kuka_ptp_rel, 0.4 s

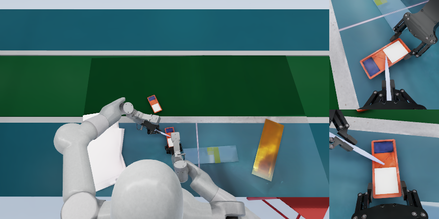R joints -2 29 -51 -114 52 31 -53, 357 -62 39, 68 14 -72, 20 -98 0, 52. L joints -75 20 121 -52 -58 -19 -56, 429 19 64, -22 -69 -69, -95 31 0, 7. Camera 37 -26 1227, 42 1 -91, 3 -100 0

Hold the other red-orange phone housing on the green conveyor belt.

R: PTP_REL {A1 0.00, A2 0.00, A3 0.01, A4 0.07, A5 0.00, A6 0.00, A7 0.00}
R: GRIP(11.6)
L: PTP_REL {A1 0.99, A2 -2.02, A3 -0.71, A4 3.74, A5 -0.73, A6 -0.39, A7 -1.60}
L: GRIP(0.0)
